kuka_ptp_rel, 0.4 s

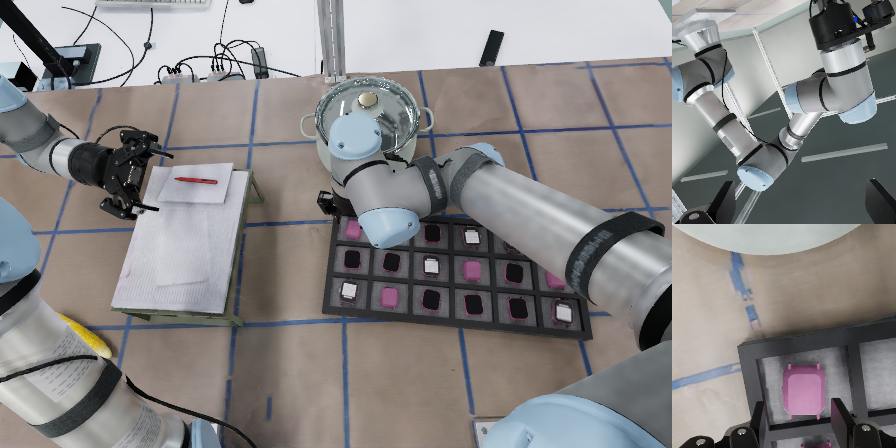R joints 111 -65 102 -130 -89 37, 519 -28 71, 3 3 -100, -27 -96 -4, 49. L joints -63 -128 -76 -166 50 28, 497 280 300, -36 -92 14, 88 -29 37, 88. Camera 178 -25 813, 41 4 -91, -2 -100 -5

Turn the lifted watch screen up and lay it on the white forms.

R: PTP_REL {A1 0.09, A2 0.34, A3 -0.13, A4 0.12, A5 -0.62, A6 0.60}
R: GRIP(49.0)
